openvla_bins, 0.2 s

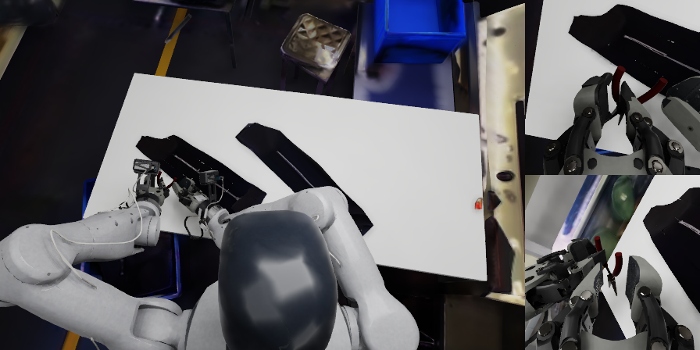R -270 30 1064, -74 -60 29, 44 -12 89, 27. L -333 19 1061, -7 -50 87, 98 11 15, 9. Camera 1144, -1 -34 -94

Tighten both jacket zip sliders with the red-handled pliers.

126 127 129 128 128 128 59 128 128 128 128 128 128 0
